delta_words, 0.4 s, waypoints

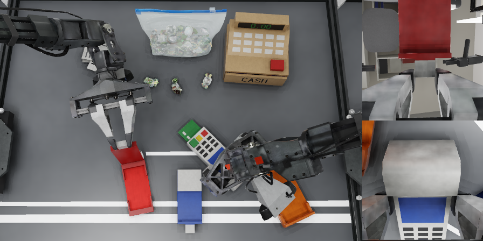R 92 810 134, -15 98 13, -72 -2 -70, 55. L -120 677 154, 19 30 -93, 98 1 20, 20. Camera 826, -1 96 28, 100 1 0

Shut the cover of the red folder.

R close 41 L right 5 down 2 near 26 tipaway 11 tipleft 2 close 20
